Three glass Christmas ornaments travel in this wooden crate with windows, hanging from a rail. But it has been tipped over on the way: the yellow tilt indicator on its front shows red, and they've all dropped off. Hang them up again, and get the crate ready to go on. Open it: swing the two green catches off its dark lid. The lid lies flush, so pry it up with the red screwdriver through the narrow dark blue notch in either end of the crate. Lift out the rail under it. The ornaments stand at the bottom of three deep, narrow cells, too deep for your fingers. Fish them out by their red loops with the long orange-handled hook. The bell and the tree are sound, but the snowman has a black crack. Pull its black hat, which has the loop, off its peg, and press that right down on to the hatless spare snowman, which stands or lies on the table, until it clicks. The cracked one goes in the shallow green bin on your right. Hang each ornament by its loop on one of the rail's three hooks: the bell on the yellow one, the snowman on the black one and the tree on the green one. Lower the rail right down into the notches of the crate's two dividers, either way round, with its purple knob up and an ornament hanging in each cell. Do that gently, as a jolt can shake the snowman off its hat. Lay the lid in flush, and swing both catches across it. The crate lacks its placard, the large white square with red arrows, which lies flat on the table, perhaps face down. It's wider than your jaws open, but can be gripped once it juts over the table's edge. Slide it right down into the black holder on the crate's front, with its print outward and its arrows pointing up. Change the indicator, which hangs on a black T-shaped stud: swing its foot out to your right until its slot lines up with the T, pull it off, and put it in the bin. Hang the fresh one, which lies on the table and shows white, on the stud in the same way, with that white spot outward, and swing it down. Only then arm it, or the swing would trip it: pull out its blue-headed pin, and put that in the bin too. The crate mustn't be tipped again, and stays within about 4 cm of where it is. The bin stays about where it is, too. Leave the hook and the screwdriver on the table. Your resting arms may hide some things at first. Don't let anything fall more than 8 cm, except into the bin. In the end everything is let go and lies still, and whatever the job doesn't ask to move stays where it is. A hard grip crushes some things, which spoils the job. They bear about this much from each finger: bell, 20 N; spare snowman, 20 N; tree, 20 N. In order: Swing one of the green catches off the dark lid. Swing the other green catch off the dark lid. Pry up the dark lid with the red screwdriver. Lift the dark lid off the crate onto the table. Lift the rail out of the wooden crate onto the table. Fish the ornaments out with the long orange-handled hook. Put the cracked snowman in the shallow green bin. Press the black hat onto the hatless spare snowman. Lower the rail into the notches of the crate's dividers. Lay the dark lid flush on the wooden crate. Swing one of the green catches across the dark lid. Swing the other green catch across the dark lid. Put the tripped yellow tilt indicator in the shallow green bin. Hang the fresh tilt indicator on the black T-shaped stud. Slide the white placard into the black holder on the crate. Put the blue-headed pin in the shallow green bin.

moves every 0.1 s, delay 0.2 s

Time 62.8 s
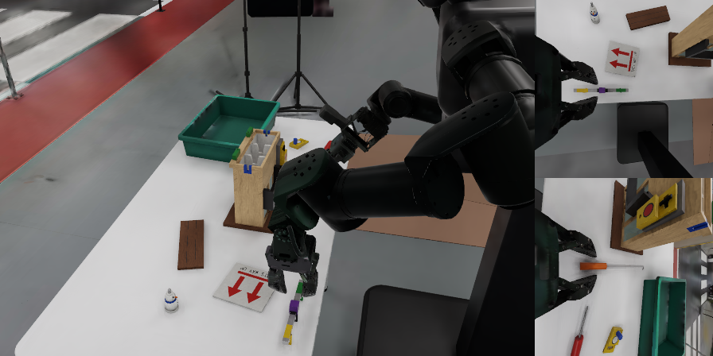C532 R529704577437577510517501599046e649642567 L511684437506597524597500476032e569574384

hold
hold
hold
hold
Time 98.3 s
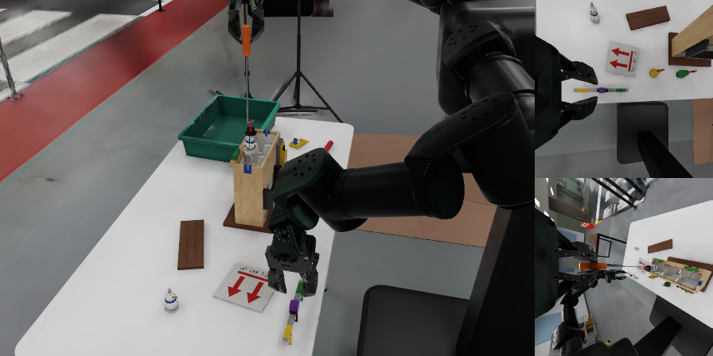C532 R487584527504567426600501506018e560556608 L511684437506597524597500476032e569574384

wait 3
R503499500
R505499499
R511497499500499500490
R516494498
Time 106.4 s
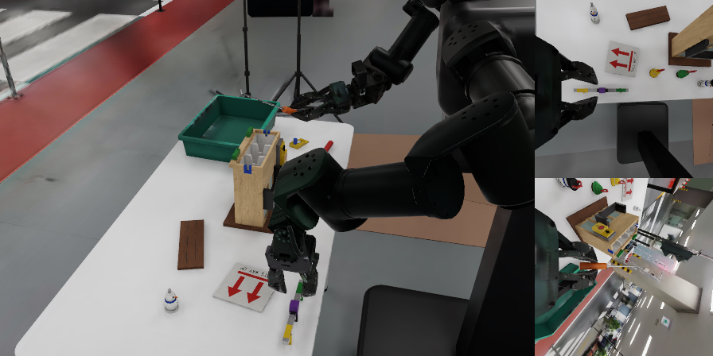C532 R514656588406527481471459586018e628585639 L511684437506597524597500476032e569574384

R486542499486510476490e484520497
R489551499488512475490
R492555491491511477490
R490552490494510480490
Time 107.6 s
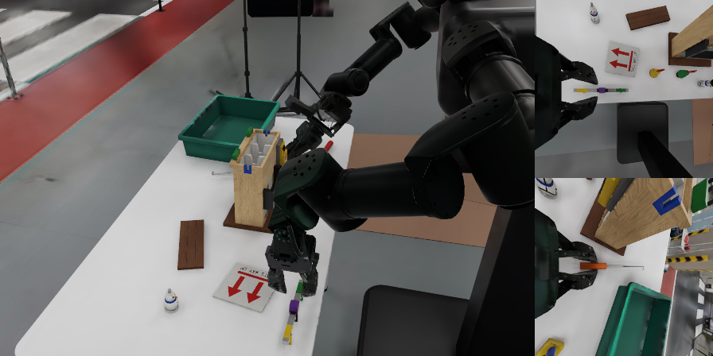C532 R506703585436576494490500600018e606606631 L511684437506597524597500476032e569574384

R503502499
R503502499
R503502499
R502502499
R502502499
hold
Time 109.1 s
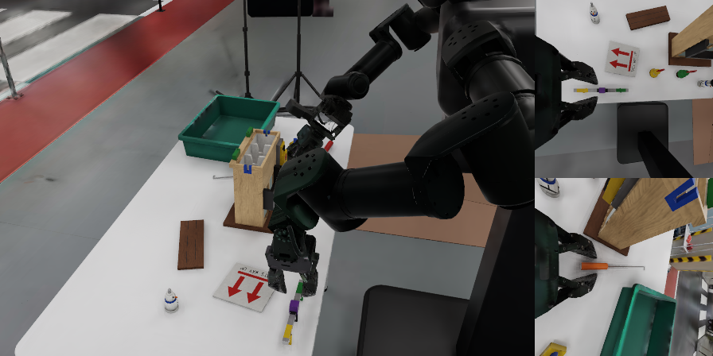C532 R507705585437577494490500599039e606606631 L511684437506597524597500476032e569574384

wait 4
R505493501 L502500508502500500500
R510487501 L503499516503500500500
R518481501502499502500 L506498533506501498500
R523478499503499503500 L508497546508502497500
R537491488507497506500 L508497555509502498500
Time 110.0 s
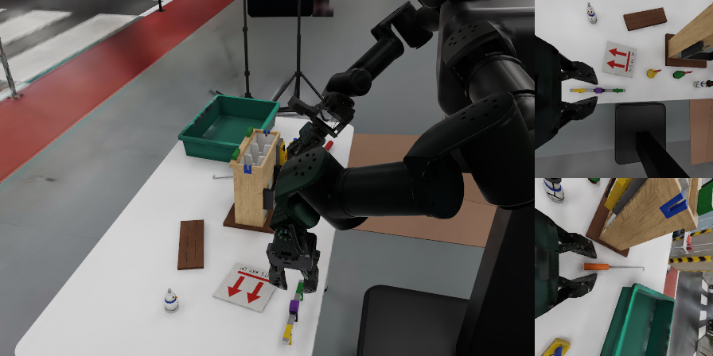C532 R510700585436576494489499599039e609604632 L513684443507596528597500476032e568575385

R546503478510494510500 L508496558510502498500
R557512465504493507507 L509495560511503497500
R558511464499494505507 L509495559510502497500
R551504461496494504507 L509495559510502498500
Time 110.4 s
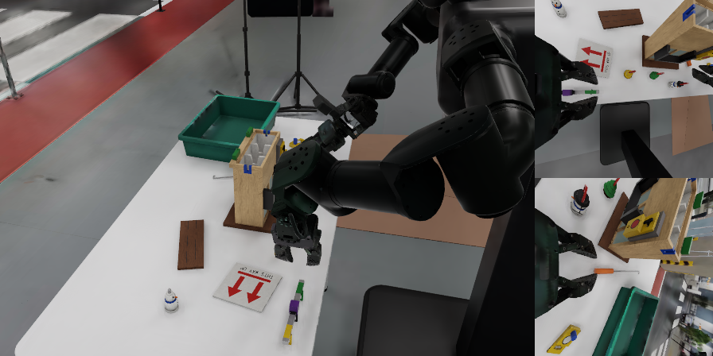C532 R524696578426567497484486598041e618603634 L517683466512591540597499474032e562581387

R547501456493494503500 L509495559511503498500
R534494455491495503500e518509494 L509495558510502497500
R527492455490495502500e514511493 L509496558510502497500
R516491466492497502500 L510496558510502497500e484529519
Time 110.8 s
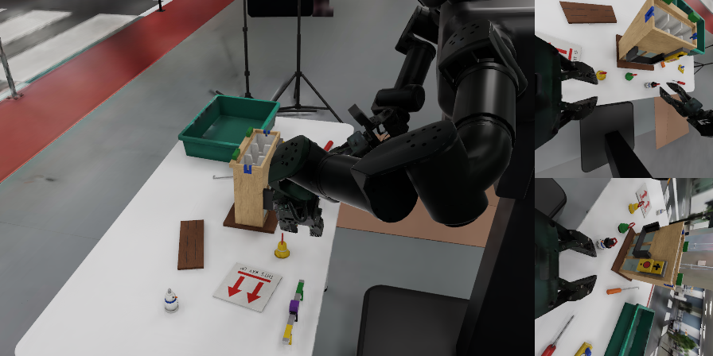C532 R540695561422561486476492597047e624606632 L520681489516583553596499472032e554589392

R510494477495498501500 L510497557510502497500e486532521
R505497489 L512498558510501496505
R503499495 L512498557510501496505
R502500499 L510497554510502497505
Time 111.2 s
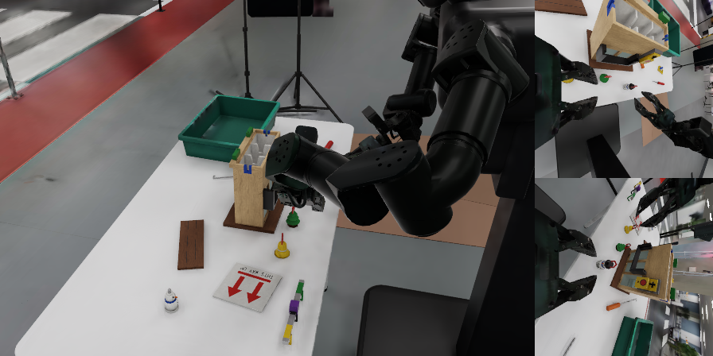C532 R544692551421557478473499596047e627608631 L524679512521574563595500470033e548599401

R502500499 L509497550509502497500
R502500499 L507498537506501498500
R502500499 L505498525504501499500
R502500499 L502499511
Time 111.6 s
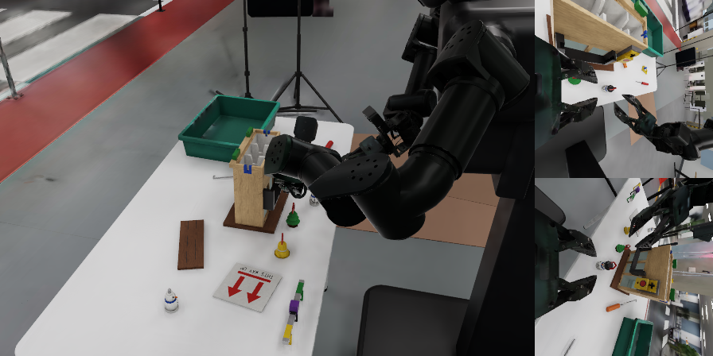C532 R544692551421557478473499596047e627608631 L528678531525566571594500467037e543608409

R502500499 L500500504
hold
hold
hold
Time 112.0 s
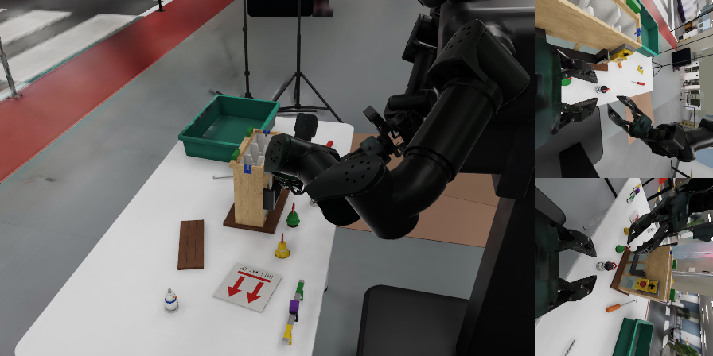C532 R544692551421557478473500596047e627609631 L528678534525565572594500467037e542610412

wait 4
R495505499500499500500
R490509498500497500500
R482512496500496500500
R478511497500496501500
R479509497500496501500
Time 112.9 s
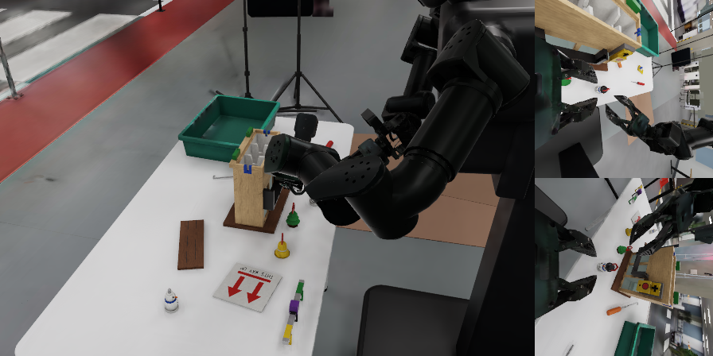C532 R541697549423558474469500595047e625610630 L528678534525564572594500467037e542610412

R483508498
R485506497
R488505496500499501500
R490504497
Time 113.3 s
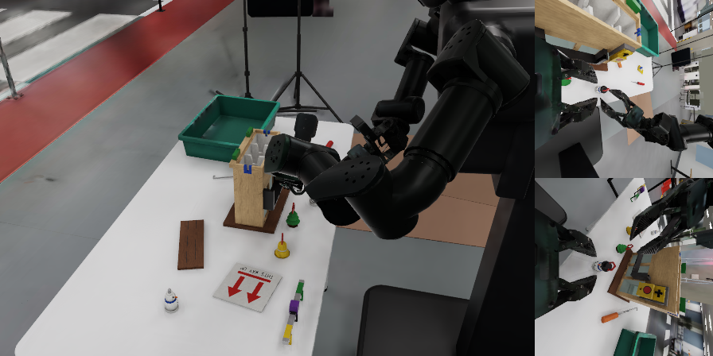C532 R536700548423558473466500594047e622613628 L528678534525564572594500467037e542610412

R493502499
R493501499
R492502498
R491503498
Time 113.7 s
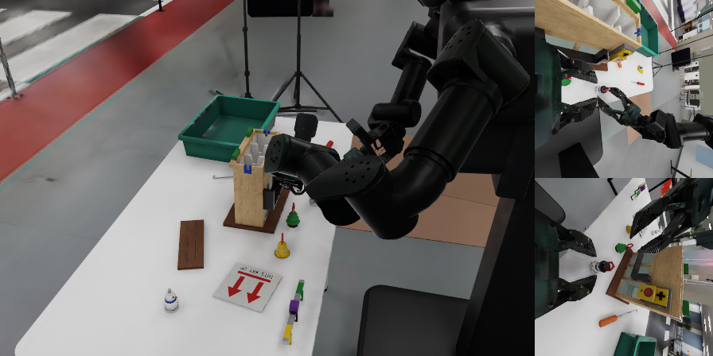C532 R534702548423558472466500594047e620615627 L528678534525564572594500467037e542610412

R492502498
R494500499
R496499499
R497499500
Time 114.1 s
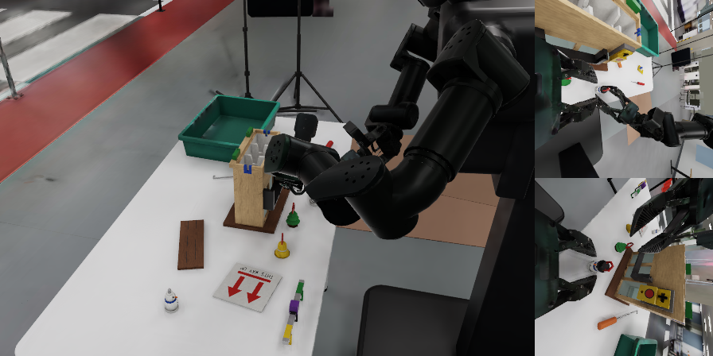C532 R532703547423558472466500594047e619616626 L528678534525564572594500467037e542610412

R497499500
R497499500
R498499500
R498499500
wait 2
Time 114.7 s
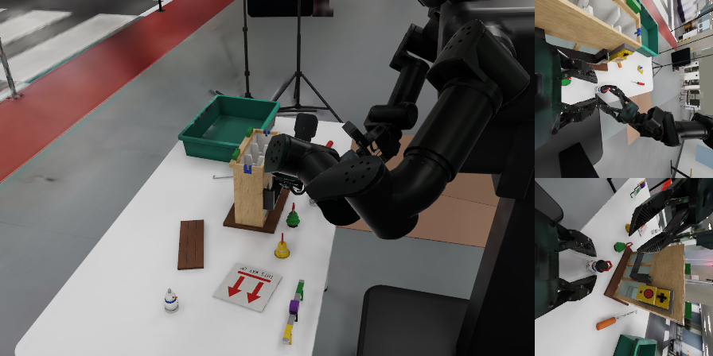C532 R532702547423557472466500594047e619616626 L528678534525564572594500467037e542610412

R499500500500500500493
R499500500500500500493
R500500500500500500486
R500500500500500500486
R500500500500500500486
R500500500500500500489
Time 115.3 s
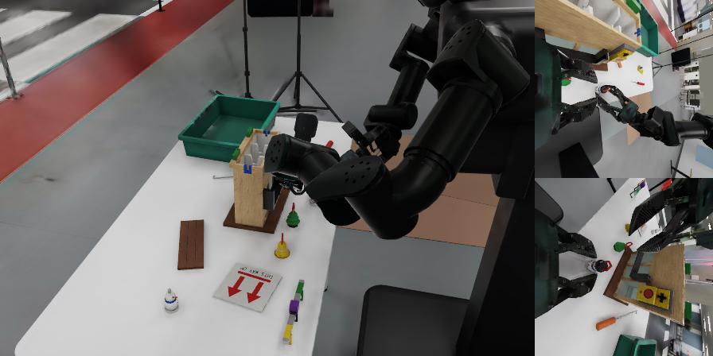C532 R531702547423557472466500594033e619616626 L528678534525564572594500467037e542610412

R500500500500500500492
R500500500500500500493
R500500500500500500493
hold
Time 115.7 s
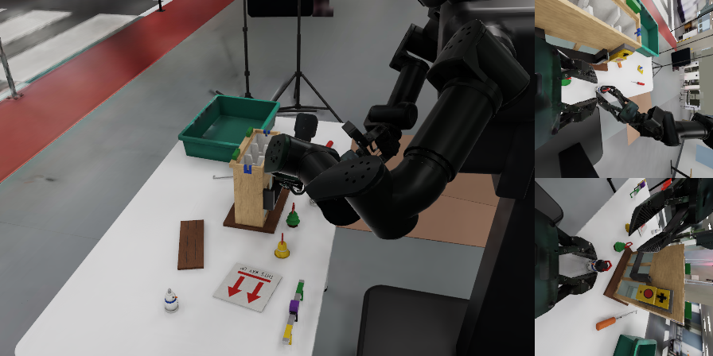C532 R531702547423557472466500594031e619616626 L528678535524564572595500468037e542611413

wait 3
L503505506500498500500
L505509511
L512515517500497499500
L511519518500496499500
L513518516500497499500
L508513510
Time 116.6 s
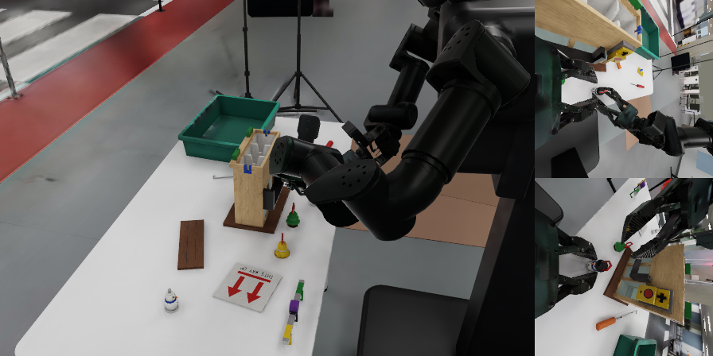C532 R531702547423557472466500594031e619616626 L530683541521564574596501472037e542614415

L506510508499499499500
L504510508
L505509508
L504508506
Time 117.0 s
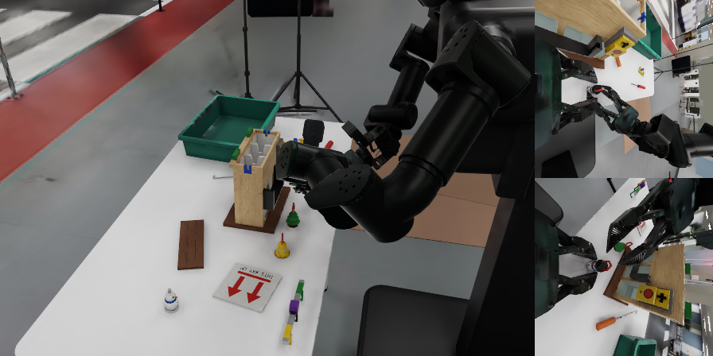C532 R531702547423557472466500594031e619616626 L532687545520564574597500474037e543618419

L503507504500499500500
L502506504
L503506504
L503506505
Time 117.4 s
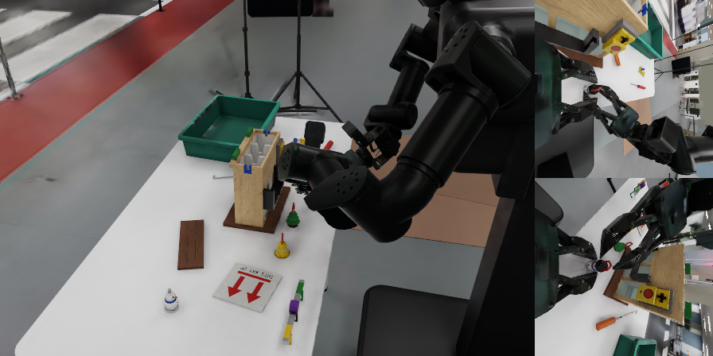C532 R531702547423557472466500594031e619616626 L533689547519564575597500475037e543620421

L503505504
L502503501
hold
hold
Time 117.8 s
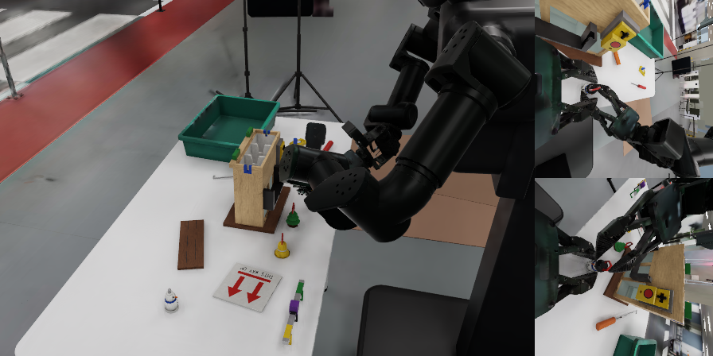C532 R531702547423557472466500594031e619616626 L534690549519564575597500475037e543621423

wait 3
L500501499499500500472
L500501500499500500472
L500500500500500500479
L504500500500501499490
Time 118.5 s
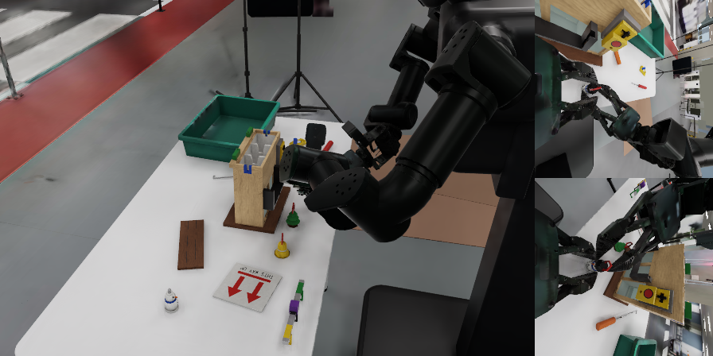C532 R531702547423557472466500594031e619616626 L533691549518564574597501476021e543621423

L504500500500501499490
L504500500500501499490
L504500500
L504500500
L504500500
L504500500
L504500500
L504500500
L503500500
L503500500
L503500500
L503500500
L503500500
L503500500
L502500500
L502500500
L502500500
L502500501
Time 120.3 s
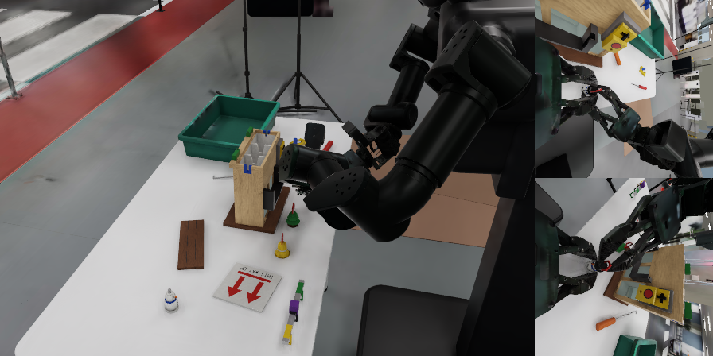C532 R532702547423557472466500594031e619616626 L533691549519564574597500475021e542620423

L502497501
L502494500
L502490501
R499501502 L500487501
R499501504 L498484503
R499503506 L498482505
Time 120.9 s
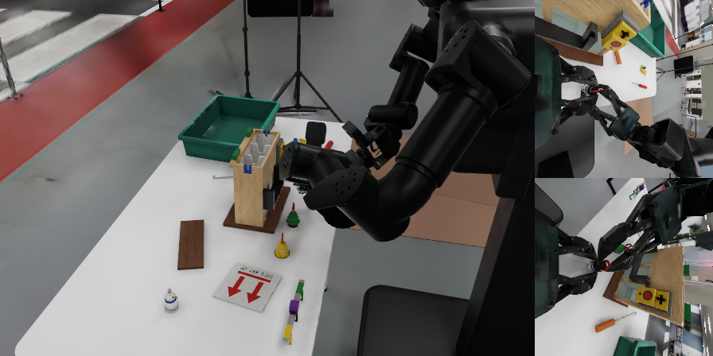C532 R532701545423557470465501594031e619616626 L534689548520566573597499475021e542620422

R499504507 L498481506
R500506508 L499479507503500501490
R501507510 L499481508504500501490
R501508510 L499484509504501501490
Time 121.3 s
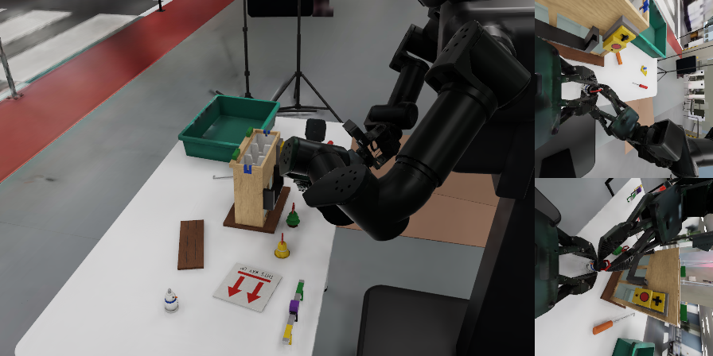C532 R531701545423556471465501594031e619616626 L535686548520565573597498475021e542619422

R500501502 L490497502
R500501502 L489498501
R500501502 L489498501500498502490
R500501502 L489498501500498502490
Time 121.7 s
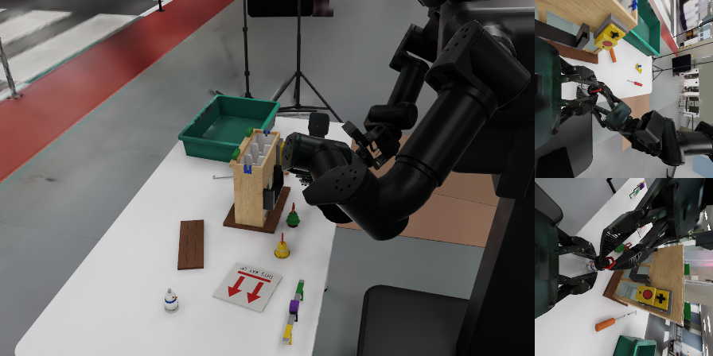C532 R531702546423557471465500594031e619616626 L537684549522564574596498473021e542618422

R500501502 L489498502501498503490
L489497502501498503490
L490497501
L490498501
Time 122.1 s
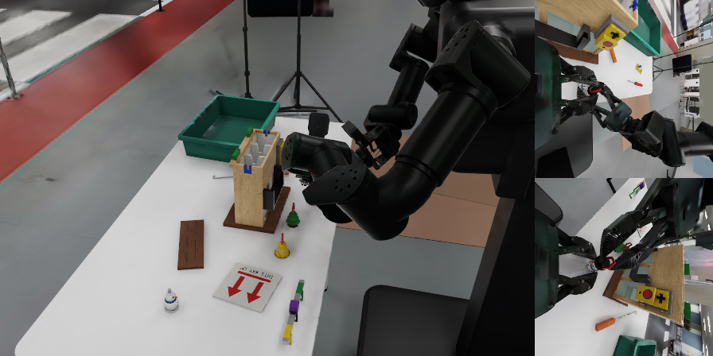C532 R531702547423557472466500594031e619616626 L537684549521564574596498474021e542618421

L489499501
L489499501
L489499500
R504494502 L488494495
R509487503 L486488489
R515470505 L480480475
R520458507 L475474465500497502490
